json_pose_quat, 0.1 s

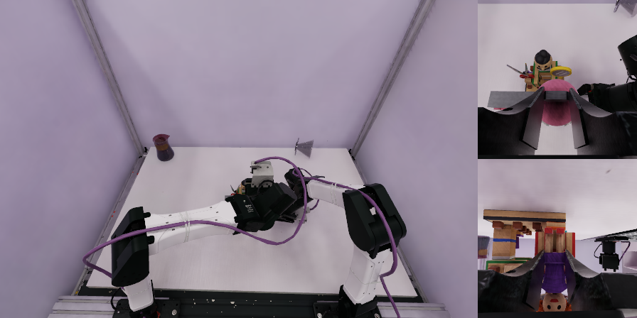R 309 -74 67, -5 57 -82, -100 -10 -1, 27. L 310 -34 227, 94 1 -34, 1 -100 0, 33. Camera -126 16 825, 70 2 -71, 2 -100 -1
{"right": {"position": [0.309, -0.074, 0.067], "rotation": [0.204, -0.708, 0.640, 0.219], "gripper": 0.027}, "left": {"position": [0.310, -0.034, 0.227], "rotation": [0.005, -0.818, -0.005, -0.575], "gripper": 0.033}}

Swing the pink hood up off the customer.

{"right": {"position": [0.306, -0.080, 0.058], "rotation": [0.187, -0.707, 0.648, 0.211], "gripper": 0.000}, "left": {"position": [0.312, -0.020, 0.248], "rotation": [0.004, -0.806, -0.036, -0.590], "gripper": 0.000}}
